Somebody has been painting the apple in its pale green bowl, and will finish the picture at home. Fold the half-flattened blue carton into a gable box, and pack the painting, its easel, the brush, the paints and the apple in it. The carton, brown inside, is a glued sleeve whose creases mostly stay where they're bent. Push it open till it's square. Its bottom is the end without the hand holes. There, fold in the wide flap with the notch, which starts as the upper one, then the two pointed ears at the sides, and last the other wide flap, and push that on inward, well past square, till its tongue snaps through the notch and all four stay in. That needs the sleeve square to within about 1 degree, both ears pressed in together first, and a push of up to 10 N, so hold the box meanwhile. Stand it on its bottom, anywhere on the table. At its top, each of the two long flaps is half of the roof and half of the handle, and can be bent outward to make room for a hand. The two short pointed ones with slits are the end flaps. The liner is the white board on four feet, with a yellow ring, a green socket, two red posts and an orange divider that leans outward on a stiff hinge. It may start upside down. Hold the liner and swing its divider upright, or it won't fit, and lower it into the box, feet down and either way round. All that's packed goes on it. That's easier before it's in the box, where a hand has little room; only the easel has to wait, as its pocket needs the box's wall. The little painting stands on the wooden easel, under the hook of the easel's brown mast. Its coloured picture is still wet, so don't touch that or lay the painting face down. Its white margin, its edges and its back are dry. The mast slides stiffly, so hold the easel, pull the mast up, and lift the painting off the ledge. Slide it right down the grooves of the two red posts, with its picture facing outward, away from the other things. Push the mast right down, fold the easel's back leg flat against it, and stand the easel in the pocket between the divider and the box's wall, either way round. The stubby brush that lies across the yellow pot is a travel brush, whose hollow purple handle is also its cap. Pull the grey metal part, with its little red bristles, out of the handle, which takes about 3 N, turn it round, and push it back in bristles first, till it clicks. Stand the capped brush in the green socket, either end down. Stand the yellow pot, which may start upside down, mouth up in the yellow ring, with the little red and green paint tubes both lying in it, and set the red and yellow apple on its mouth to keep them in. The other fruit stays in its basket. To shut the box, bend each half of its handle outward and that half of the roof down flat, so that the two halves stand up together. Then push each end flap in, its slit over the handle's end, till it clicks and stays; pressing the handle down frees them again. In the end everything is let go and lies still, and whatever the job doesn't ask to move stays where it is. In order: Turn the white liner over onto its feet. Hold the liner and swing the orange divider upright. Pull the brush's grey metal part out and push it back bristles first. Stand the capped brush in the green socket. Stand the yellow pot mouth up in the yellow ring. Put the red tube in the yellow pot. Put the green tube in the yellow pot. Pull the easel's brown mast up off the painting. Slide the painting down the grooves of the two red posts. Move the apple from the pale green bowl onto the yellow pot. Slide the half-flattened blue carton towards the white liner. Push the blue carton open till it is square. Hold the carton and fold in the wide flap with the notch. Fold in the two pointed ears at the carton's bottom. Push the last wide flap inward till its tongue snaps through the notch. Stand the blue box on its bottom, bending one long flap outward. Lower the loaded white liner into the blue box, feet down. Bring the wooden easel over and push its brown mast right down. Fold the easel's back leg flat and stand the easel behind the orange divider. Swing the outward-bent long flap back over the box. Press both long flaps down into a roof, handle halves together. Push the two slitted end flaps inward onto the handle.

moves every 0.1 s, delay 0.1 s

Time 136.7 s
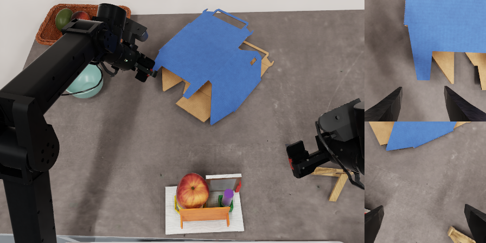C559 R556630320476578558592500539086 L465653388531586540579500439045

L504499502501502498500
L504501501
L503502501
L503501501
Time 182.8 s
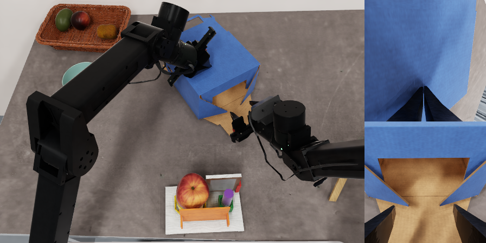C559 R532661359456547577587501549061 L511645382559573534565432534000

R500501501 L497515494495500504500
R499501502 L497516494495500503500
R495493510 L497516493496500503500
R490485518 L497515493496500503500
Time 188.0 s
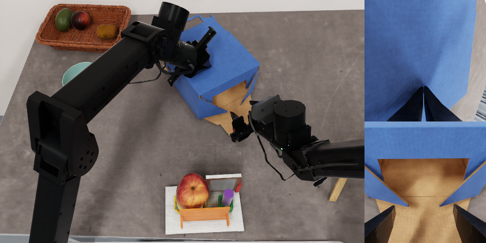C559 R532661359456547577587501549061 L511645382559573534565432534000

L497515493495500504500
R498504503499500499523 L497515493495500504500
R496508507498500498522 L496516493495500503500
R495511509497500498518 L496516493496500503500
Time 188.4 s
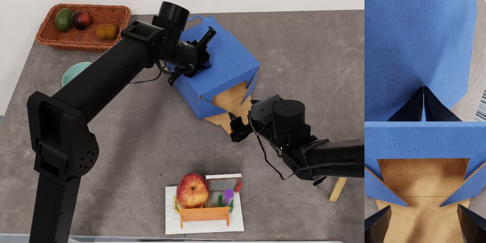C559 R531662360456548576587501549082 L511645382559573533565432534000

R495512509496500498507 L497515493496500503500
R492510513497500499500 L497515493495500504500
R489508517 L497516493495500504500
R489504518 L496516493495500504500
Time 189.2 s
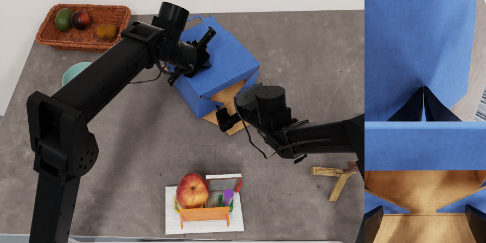C559 R525666371457552574587501550087 L511645382559573534565432534000

R496499505 L496515494495500504500
R505498489 L496516493495500503500
R513498477 L497515493496500503500
R515497473 L497515493496500503500
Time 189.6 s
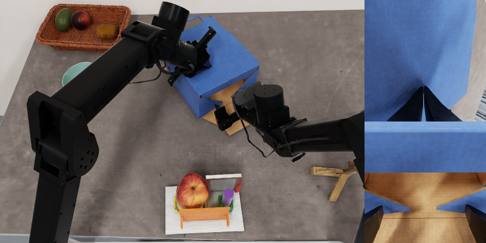C559 R527666367457553573587501550087 L511645382559573534565432534000

R509496485 L497515494495500504500
R507496488 L497516493495500504500
R507497487 L497515493495500503500
R508497487 L497515494496500503500
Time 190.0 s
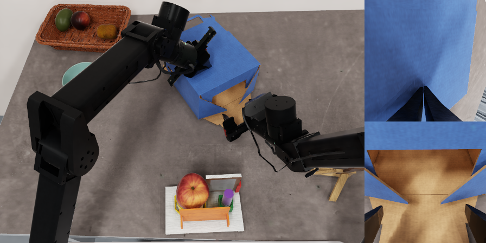C559 R531666361458552574587501549087 L511645382559573533565432534000

R506497490 L497515493495500503500
R504497492 L497516493495500503500
R503498494 L497516493495500503500
R503498494 L497515493495500503500
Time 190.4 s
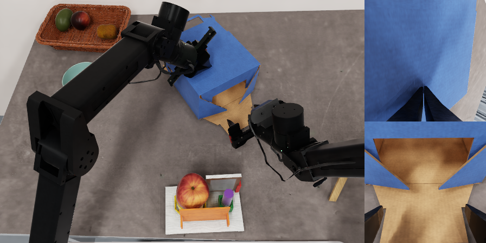C559 R533665357457552574587501549087 L511645382559573533565432534000

R504498494 L497515493495500503500
R504498495 L497515493495500503500
R503498496 L497515493495500503500
R501498498 L497516493495500503500
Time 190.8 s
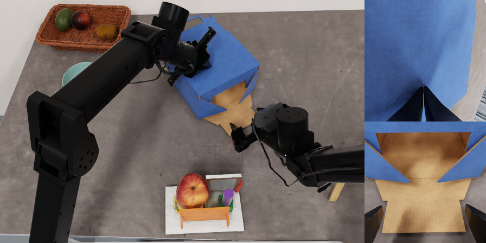C559 R534665354457552574587501549087 L511645382559573533565432534000

R499498500 L497515493495500503500
R499498501 L496515494495500503500
R499498501 L497515493495500503500
R499498501 L497515493495500503500
R499498501 L497515493495500503500
R499498501 L497516493495500503500
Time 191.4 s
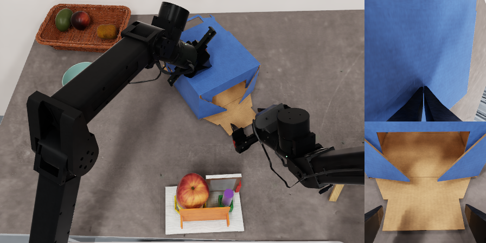C559 R534665354457552574587501549087 L511645382559573533565432534000

L497515493495500503500
L497515493495500503500
L497515493495500503500
L497515493495500503500
L497515493495500503500
L497515493495500503500
R504487494496502502500 L497516493495500503500
R507475488492505504500 L497515493495500503500
R506481490487508507500 L497515493495500504500
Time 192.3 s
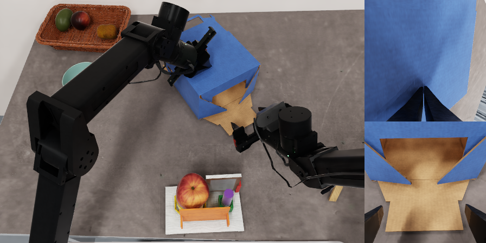C559 R535658353457552574588504548087 L511645382559573534565432534000

R504496492482511508500 L496515494495500504500
R503505494480512508500 L497516493495500503500
R503503495481513508500 L497515493496500503500
R503503496482513508500 L497515493496500503500
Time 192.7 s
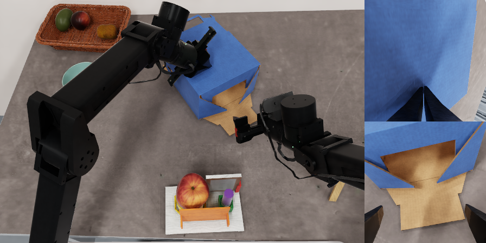C559 R536656352461562568592522534087 L511645382559573533565432534000

R503504496482514508500 L497515493495500503500
R503504497482514508486 L497516493495500504500
R503505496482515507486 L497515493495500504500
R503507496482515506478 L497515493495500503500
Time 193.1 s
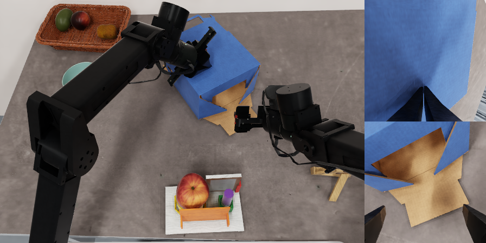C559 R536656351464571560592536513075 L511645382559573533565432534000

R503507496482516506485 L496515494495500503500
R504508496483517505478 L497516493495500503500
R504508496483517505485 L497515493495500503500
R504509496484517504479 L497515493496500503500
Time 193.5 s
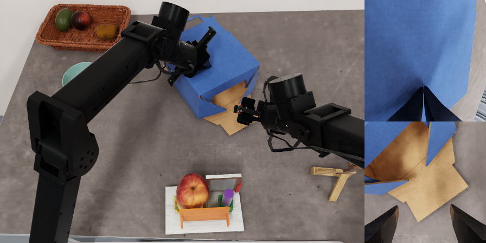C559 R536658350469580551589543487048 L511645382559573533565432534000

R504509496484517504485 L497515493495500503500
R504509496484518503478 L497515493495500504500
R504510496484518503485 L496515494495500504500
R504511496484519502481 L496516493495500503500
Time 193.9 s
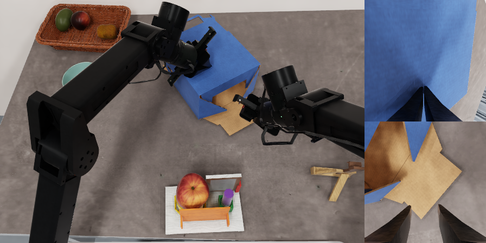C559 R536660350473587542582543462021 L511645382559573533565432534000

R504512495485519501487 L497515493496500503500
R505512495485519500486 L497515493495500503500
R505513495485519500493 L497515494495500504500
R506514495486519499500 L497515493495500504500
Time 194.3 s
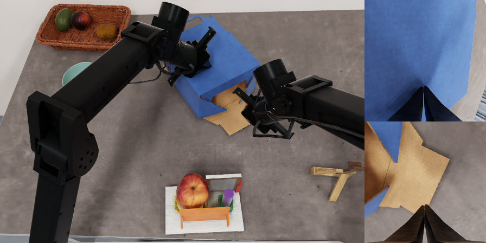C559 R536663349479593531570537438000 L511645382559573533565432534000

R505514495487518498500 L496516493496500503500
R505511496490514498500 L496516494496500503500
R505510496492511498500 L497515494495500503500
R506510496493511498500 L497516493495500504500
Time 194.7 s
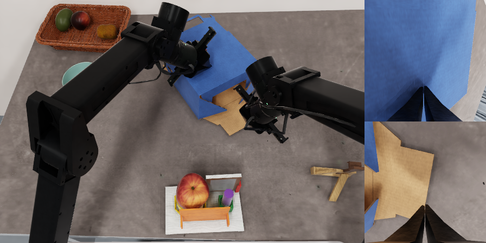C559 R536666348483596524558529424000 L511645382559573534565432534000

R506511496492511497500 L497515493495500504500
R505511496492511497500 L496515493495500503500
R505508496494507497500 L496516493495500503500
R505505495497504497500 L497515493495500503500
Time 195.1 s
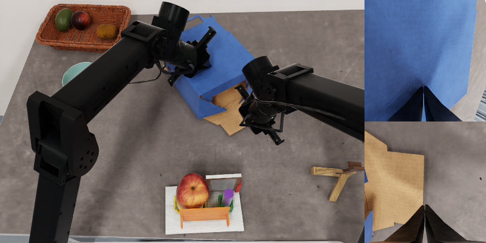C559 R536669348486597519549523416000 L511645382559573534565432534000

R505503496498502498500 L497515493495500503500
R505503497498501498500 L496516493495500503500
R505502497 L497515493495500503500
R505502497 L497515493495500504500
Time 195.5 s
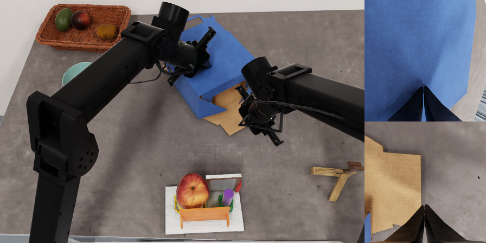C559 R536669348486597518548523415000 L511645382559573534565432534000

R504502498 L497515493495500504500
R503502499 L496516493495500503500
L497516493496500503500
L497515493495500503500
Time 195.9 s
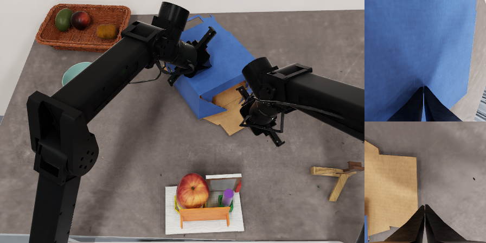C559 R537669347488598517548521415000 L511645382559573534565432534000

L497515494495500504500
L496516493495500504500
L496515493496500503500
L497515494496500503500
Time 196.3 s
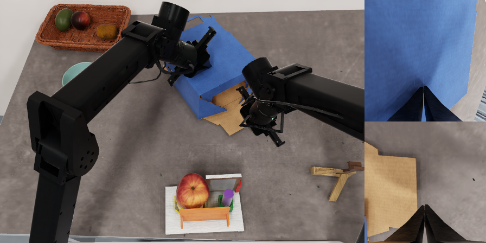C559 R537669347488598517548521415000 L511645382559573534565432534000

L497515494495500504500
L496515493495500504500
L496516493495500503500
L497516493496500503500
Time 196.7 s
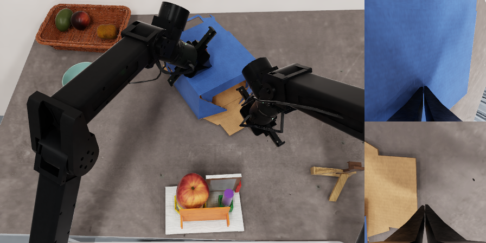C559 R537669347488598517548521415000 L511645382559573533565432534000

L497515493495500503500
R499504501 L497515493495500504500
R499509501 L497516493495500504500
R499512502 L496515493495500503500
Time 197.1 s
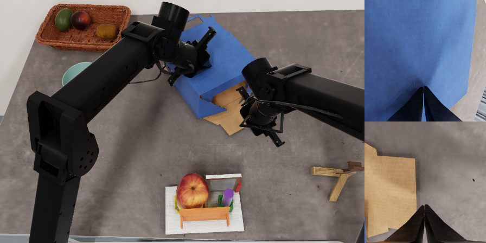C559 R537671347488598517548520415000 L511645382559573533565432534000

R498513502 L496515494495500503500
R498512503 L497515493495500503500
R499511502 L497515493495500503500
R499508501 L497515493495500503500
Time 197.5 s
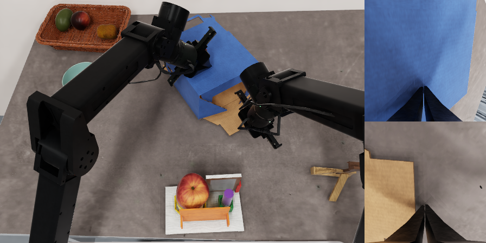C559 R537675348488598517548520415000 L511645382559573533565432534000

R498504503 L497515493495500503500
R496502506 L496516493495500503500
R496502505 L497515493495500503500
R497502504 L497515493495500503500
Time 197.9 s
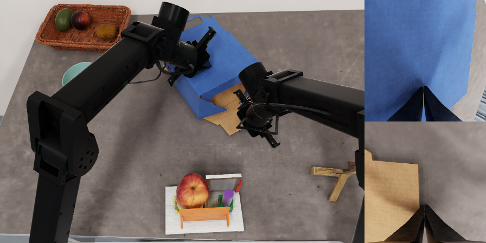C559 R536676350488598517548521415000 L511645382559573534565432534000

R496502505 L497515493495500503500
R496502505 L497516493495500503500
R496502505 L497516493495500503500
R496502505 L497515493495500503500
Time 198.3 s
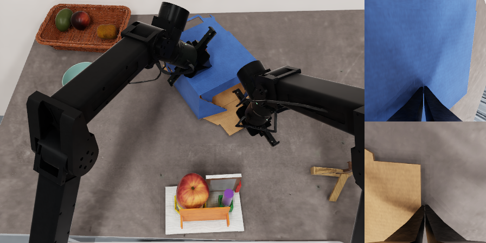C559 R536676350489598515549519415000 L511645382559573534565432534000

R496502505 L497515493495500503500
R496502505 L497515493495500503500
R496502505 L497515493495500503500
R496501505 L497515493495500503500
R496501505 L497515493495500503500
R496502505 L497515493495500504500
R496502505 L497515493495500504500
R496501505 L496516493495500503500
R496501505 L496515493496500503500
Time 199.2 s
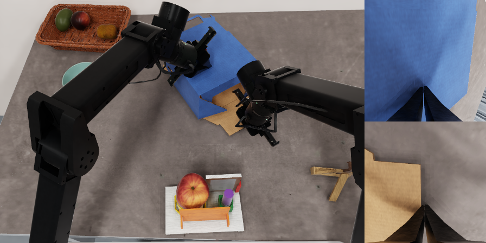C559 R536676350489598515549519415000 L511645382559573533565432534000

R496502505 L497515493495500503500
R496502505 L497515493495500504500
R496501505 L497516493495500504500
R496501505 L496515493495500503500
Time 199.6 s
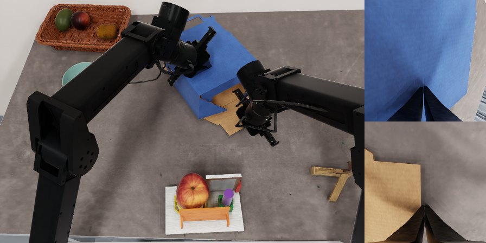C559 R536676350489598515549519415000 L511645382559573533565432534000

R496498505 L497515493495500503500
R496494505 L497515493495500503500
R496491505 L497516493495500503500
R496488505 L497516493495500503500
R496486506503500501500 L497515493495500503500
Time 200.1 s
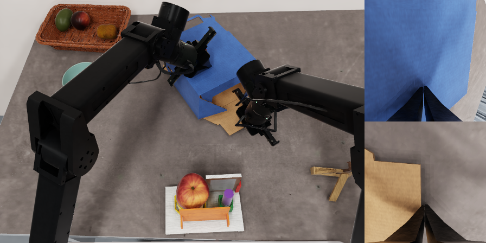C559 R536675350489598514548518414000 L511645382559573534565432534000

R496485506503500501500 L496515494495500503500
R496484507503500502500 L497516493495500503500
R495485507503500502500 L497516493495500503500
R497487502503500502500 L497515493495500503500
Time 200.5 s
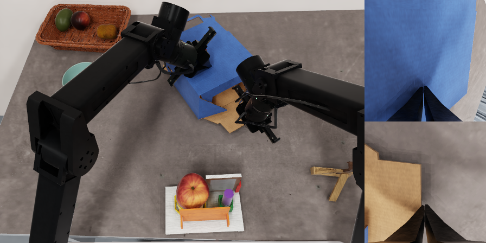C559 R536671350490598514549517414000 L511645382559573534565432534000

R500490498503500502500 L497515493495500503500
R501493495 L497515493495500503500
R501496495 L497516493495500504500
R502497494 L497515493495500503500
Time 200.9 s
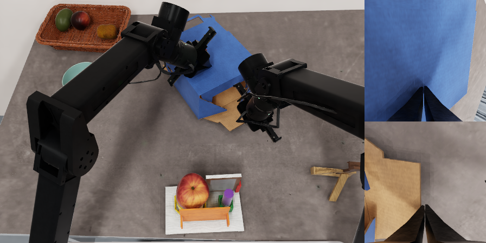C559 R536669350489598517548521415000 L511645382559573534565432534000

R503497492 L496515493495500503500
R504497491 L497515493495500503500
R504497491 L497516493495500503500
R503497493 L497515493495500503500
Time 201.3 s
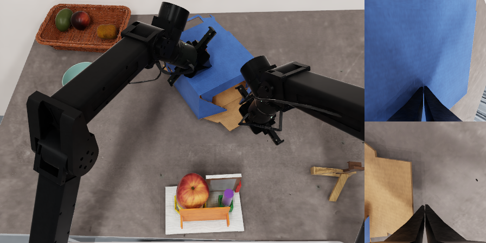C559 R538669348489598517548521415000 L511645382559573534565432534000

R501497496 L497515493495500503500
R500498498 L497515493495500503500
R500498498 L497516493495500504500
R500498498 L497516493495500503500
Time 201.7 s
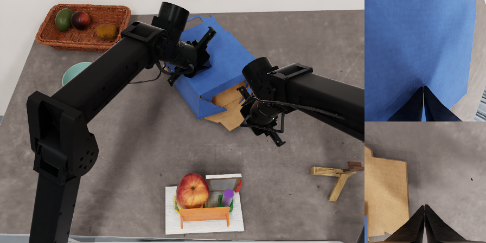C559 R538669347489598518548521415000 L511645382559573533565432534000

R500498498 L496515493495500503500
R500498498 L497515493495500503500
R501499498 L497516493495500503500
L497515493495500504500
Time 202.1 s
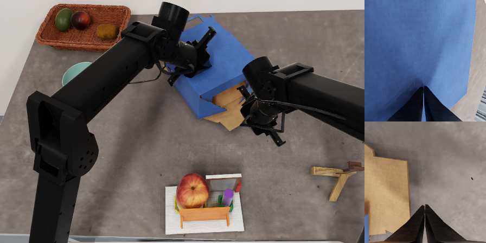C559 R538668347488598518548521415000 L511645382559573534565432534000

L497515493495500504500
L496516493495500503500
L497516493496500503500
L497515493495500503500
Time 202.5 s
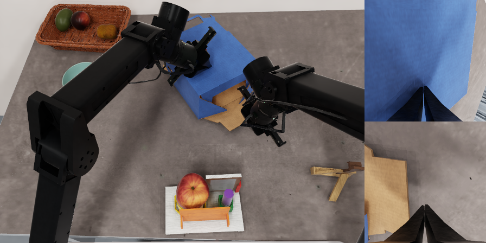C559 R538668347488598517548521415000 L511645382559573534565432534000

L497515493495500504500
L497515493495500504500
L496515493495500503500
L496515494495500503500
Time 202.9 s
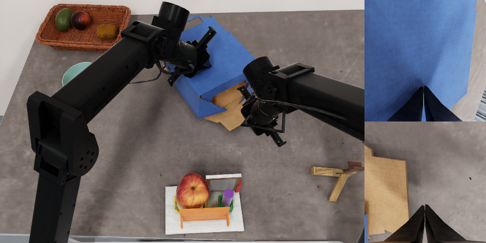C559 R538668347488598517548521415000 L511645382559573533565432534000

R500500500505494498514 L497515493495500503500
R500500499510488495509 L497515493495500503500
R500499502514485493512 L497515493495500503500
R500499504515484493506 L497516493495500503500
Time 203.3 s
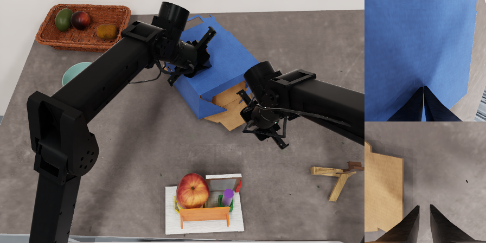C559 R538669345490597524559525423011 L511645382559573533565432534000

R501498505515485493512 L497515493495500503500
R501498505515484493509 L497515493495500503500
R499497505516484493513 L497515493495500503500
R499497505516484493509 L496515493495500503500
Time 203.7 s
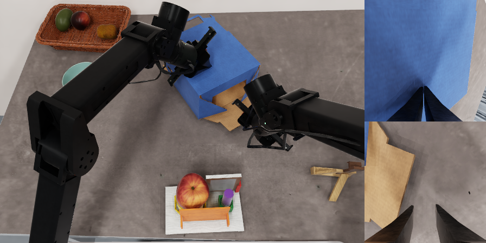C559 R539669345491592538574531441026 L511645382559573533565432534000

R499496505516484494512 L497516493495500503500
R499496506516484494509 L497516493495500503500
R499496506516484493513 L497515493495500503500
R498496506516484493509 L497515493495500503500
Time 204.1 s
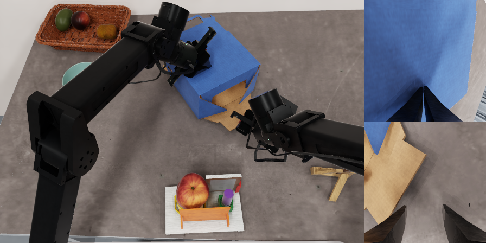C559 R540669345489585551587533463042 L511645382559573534565432534000

R498495505516484494512 L497515493495500503500
R498494505517484494509 L496515494495500503500
R497494505517484494511 L497516493495500503500
R497493506517484494507 L497515493495500503500
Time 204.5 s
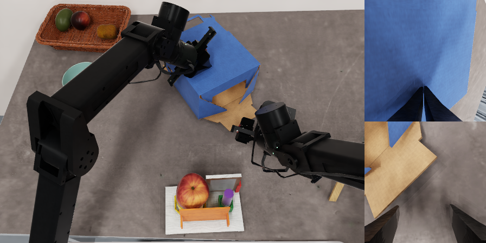C559 R540670345484577562595530487056 L511645382559573534565432534000

R497493506516484494500 L497515493495500503500
R497493505516483495500 L497515493495500503500
R496493504516483495500 L497515493495500503500
R496492504517483495500 L497515493495500503500
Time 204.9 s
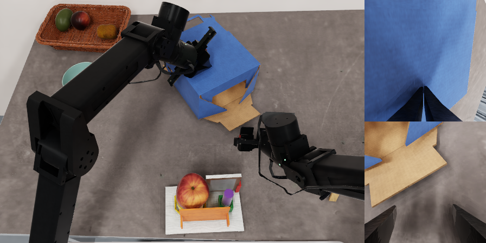C559 R540670345476567570597523511059 L511645382559573534565432534000

R495491504517483495500 L497515493495500503500
R496492504517483494500 L496515494495500503500
R496492503517483494500 L496516493495500503500
R496493503517483495500 L497516493495500503500
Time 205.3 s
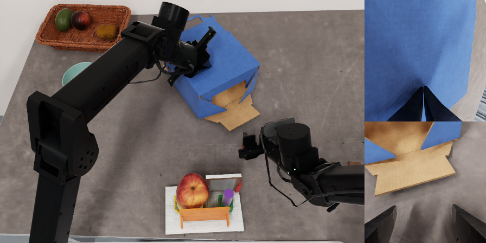C559 R540669345467557575594511533059 L511645382559573534565432534000

R494497504513487497500 L497515493495500503500
R493500506509491498500 L497515493495500504500
R494500506506494499500 L497515493495500504500
R495501505505496500500 L496516493495500503500
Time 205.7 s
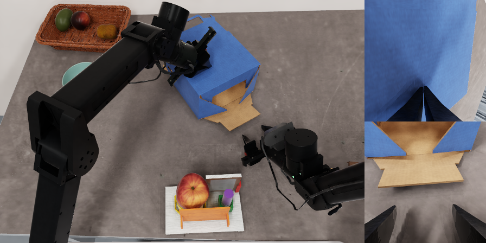C559 R539671346460551576589503545059 L511645382559573533565432534000

R495501505505496501500 L496515493495500503500
R495501505505496501500 L497515493495500503500
R495500505505497500500 L497516493495500503500
R496498504504498501500 L496515493495500503500
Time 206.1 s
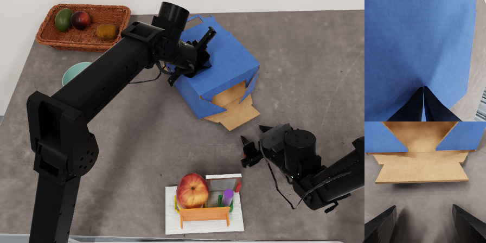C559 R539673347458549576588501548059 L511645382559573534565432534000

R497496503503498501500 L497515493495500503500
R497496502 L497515493495500503500
R497496501 L497515493495500503500
R498496501 L497516493495500504500
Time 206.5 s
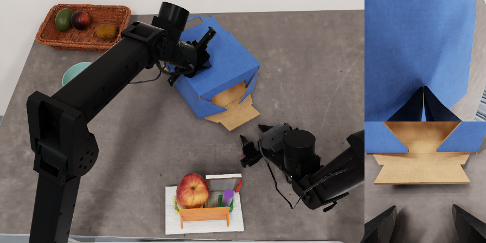C559 R538673348458549576587500549059 L511645382559573534565432534000

R497496501 L497515493495500503500
R498497501 L496515493495500503500
R499498500 L497516493495500503500
L497516493495500503500
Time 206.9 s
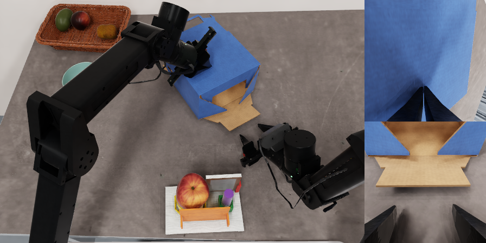C559 R538672348457547577587500549059 L511645382559573534565432534000

L497515493495500503500
L497515493495500503500
L497515493495500503500
L497515493495500503500
L497515493495500503500
R497502506 L496516494495500504500
R494503512 L496515493495500504500
R492503515 L497515493495500503500
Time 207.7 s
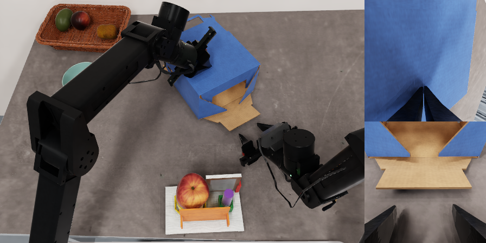C559 R537673350456547577587500550059 L511645382559573533565432534000

R492502515 L497516493496500503500
R494497512 L497515493496500503500
R496492509 L497515493495500503500
R497483509 L497515493495500504500
